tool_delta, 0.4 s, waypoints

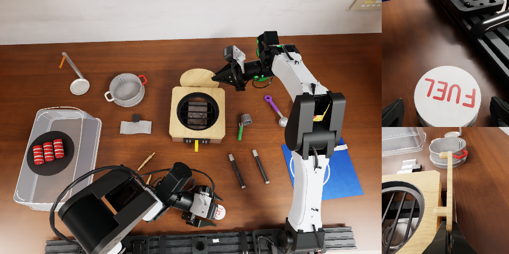R 80 677 438, -94 34 0, 5 12 99, 4. L 73 780 28, 86 44 -27, -29 -1 -96, 72. Camera 796, 0 93 36, 100 0 0

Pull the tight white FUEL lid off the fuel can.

R488499505500500501496 L500500500500500500499
